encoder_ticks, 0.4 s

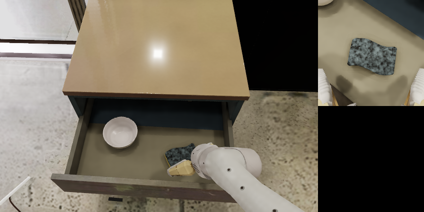R joints -20 20 35 107 3 27 -25, 515 -163 103, 43 30 -85, 57 -82 0, 155. Camera 179 -76 924, 55 2 -84, 3 -100 0
1820,2271,2452,3265,2079,2352,1769,155

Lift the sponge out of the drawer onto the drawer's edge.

1847,2299,2435,3274,2050,2315,1796,156
